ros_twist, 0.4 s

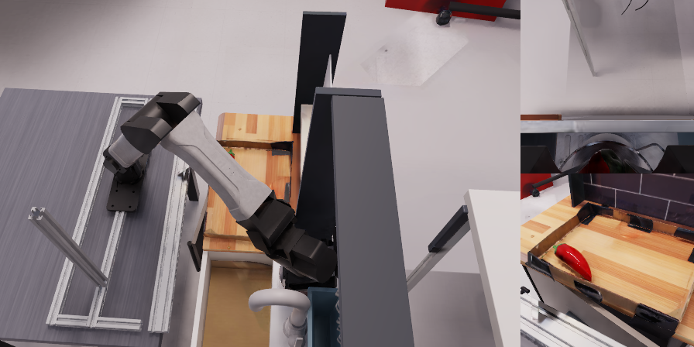R 422 -241 38, 53 1 -85, 0 -100 -1, 35. Camera 341 -543 934, -2 53 -85, 100 6 1

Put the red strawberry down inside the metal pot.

twist: {linear: {x: 0.002, y: 0.000, z: -0.001}, angular: {x: -0.01, y: 0.00, z: 0.00}}
gripper: {position: 0.036}
